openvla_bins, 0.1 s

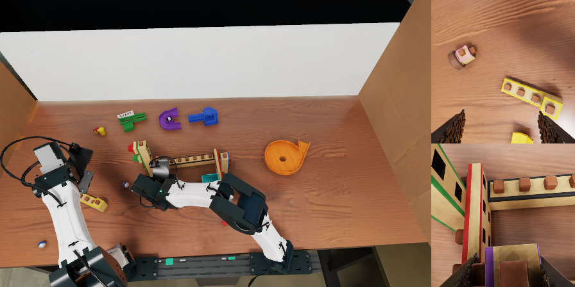R -192 131 977, -12 -22 97, 99 -13 9, 43. L -447 108 836, -31 7 95, 90 33 27, 57. Camera 964, 0 -56 -83

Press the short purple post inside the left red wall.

127 128 128 128 128 128 0 128 128 128 128 128 128 142
